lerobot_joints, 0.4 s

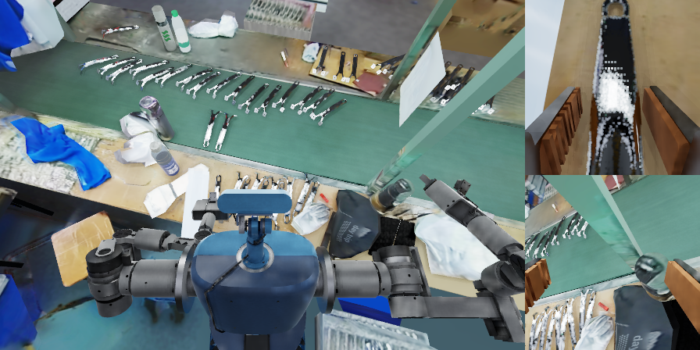R joints 112 -3 -114 102 119 57, 239 -491 412, 79 0 -62, -34 -84 -42, 68. L joints 19 70 -122 3 103 -90, 333 180 24, 71 2 -70, 2 -100 -1, 35. Camera -26 -15 1078, 40 0 -92, 0 -100 0
{"right_j1.pos": 112.3, "right_j2.pos": -3.0, "right_j3.pos": -113.8, "right_j4.pos": 101.9, "right_j5.pos": 119.5, "right_j6.pos": 56.5, "right_grip.pos": 100, "left_j1.pos": 19.3, "left_j2.pos": 70.0, "left_j3.pos": -121.9, "left_j4.pos": 3.5, "left_j5.pos": 102.8, "left_j6.pos": -89.8, "left_grip.pos": 51}

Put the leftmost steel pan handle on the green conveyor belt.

{"right_j1.pos": 112.3, "right_j2.pos": -3.0, "right_j3.pos": -113.8, "right_j4.pos": 101.9, "right_j5.pos": 119.5, "right_j6.pos": 56.5, "right_grip.pos": 100, "left_j1.pos": 17.2, "left_j2.pos": 69.8, "left_j3.pos": -122.1, "left_j4.pos": 0.9, "left_j5.pos": 102.6, "left_j6.pos": -90.3, "left_grip.pos": 15}
